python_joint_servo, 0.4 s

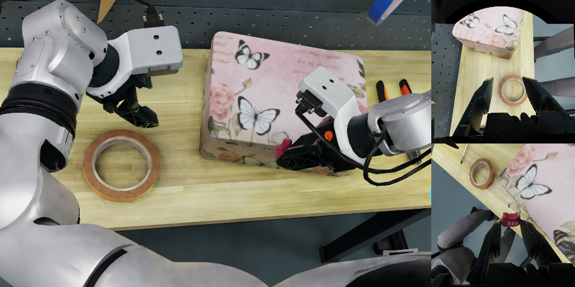R joints -50 -43 38 -7 84 68 -12, 243 -40 124, 14 49 -86, 65 -70 -30, 30. L joints -55 51 -33 27 -8 11 -77, 306 141 133, 4 -59 -81, -99 -12 4, 52. Camera -5 202 698, 40 -22 -89, -7 -97 21
right.servo_j([-0.877, -0.755, 0.665, -0.119, 1.473, 1.180, -0.207])
right.gripper.move(0.030)
left.servo_j([-0.960, 0.889, -0.577, 0.468, -0.143, 0.196, -1.339])
left.gripper.move(0.052)

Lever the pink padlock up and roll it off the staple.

right.servo_j([-1.206, -0.689, 0.937, 0.057, 1.165, 1.250, 0.156])
right.gripper.move(0.027)
left.servo_j([-0.976, 0.916, -0.622, 0.471, -0.213, 0.169, -1.305])
